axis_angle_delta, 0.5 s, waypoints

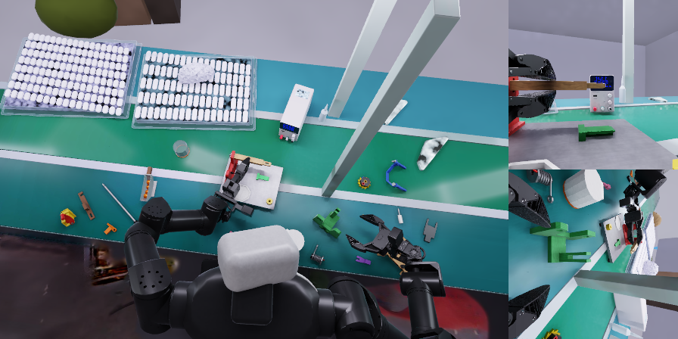R 300 -376 85, 52 69 -51, 79 -61 -2, 92. L 547 50 98, 90 -45 0, 0 -1 -100, 16. Camera 49 -5 1389, 34 2 -94, 5 -100 0

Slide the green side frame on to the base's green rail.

right position: 0.3 -0.1 -0.6; rotation: -0.25 -0.68 0.69 0.8; gripper: 8.9
left position: 0.0 0.0 0.0; gripper: 0.0
